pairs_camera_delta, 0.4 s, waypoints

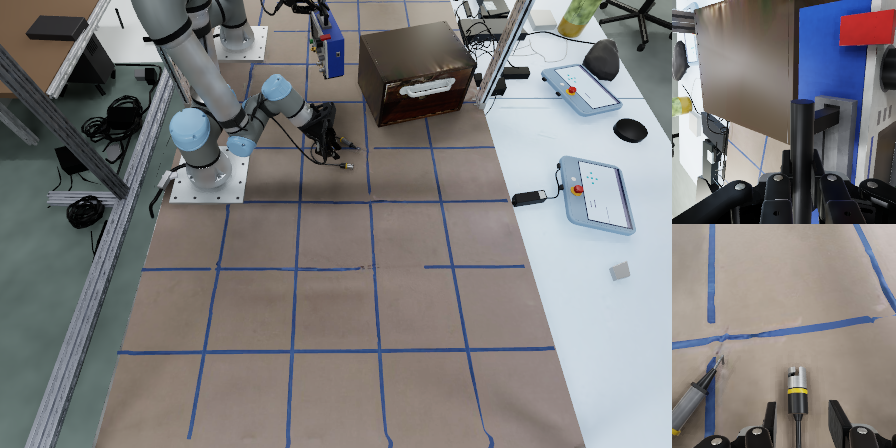R 3 -246 1200, 57 47 67, -14 86 -49, 39. L -38 -676 1102, 66 18 73, -70 52 50, 15. Camera 1006, 0 -49 -87

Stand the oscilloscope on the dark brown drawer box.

R: position x=+0 y=+0 z=+0 grip=+1 | L: position x=+32 y=-41 z=-41 rotation rx=+0.0 ry=+12.1 rz=+20.9 grip=-15
